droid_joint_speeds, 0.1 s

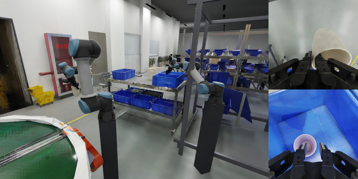R joints -188 -27 31 -120 -79 -22, 981 -556 222, 45 13 -88, 29 -96 0, 30. L joints -153 -82 114 -129 -114 -107, 446 866 235, 29 -31 -91, 74 68 0, 7. Camera -1053 665 646, 91 -27 -30, -29 -96 0

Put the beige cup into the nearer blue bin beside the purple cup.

[0.00, 0.00, 0.00, 0.00, 0.00, 0.00, 0.65, -0.90, 0.07, -0.13, 0.03, 0.01, -0.11, 1.00]
